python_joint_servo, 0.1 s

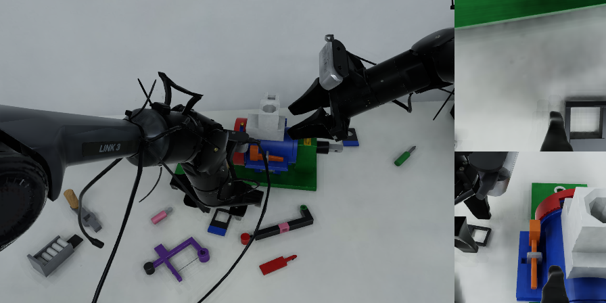R joints 7 127 -93 63 62 -109, 460 -73 129, 13 81 -57, 99 -15 1, 51. L joints -34 119 -76 3 36 -19, 360 53 27, 25 -9 -97, -31 -95 1, 48. Camera -12 20 547, 69 4 -72, 0 -100 -5
right.servo_j([0.124, 2.212, -1.626, 1.095, 1.086, -1.904])
right.gripper.move(0.051)
left.servo_j([-0.601, 2.079, -1.323, 0.057, 0.629, -0.334])
left.gripper.move(0.048)

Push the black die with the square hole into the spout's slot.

right.gripper.move(0.052)
left.servo_j([-0.594, 2.096, -1.316, 0.059, 0.602, -0.333])
left.gripper.move(0.047)
